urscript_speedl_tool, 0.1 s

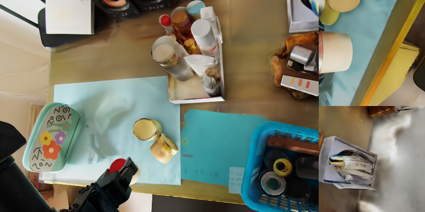R 153 528 172, -19 56 81, 97 0 23, 107. L -331 613 -78, -20 89 41, -89 1 -46, 61. Camera 691, -34 93 11, 94 35 0

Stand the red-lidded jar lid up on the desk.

speedl(in_tool([0.000, 0.000, 0.000, 0.00, 0.00, 0.00]), a=5) # right
rq_move(0) # right
speedl(in_tool([-0.010, -0.011, 0.011, 0.32, -0.56, 0.32]), a=5) # left
rq_move(205) # left
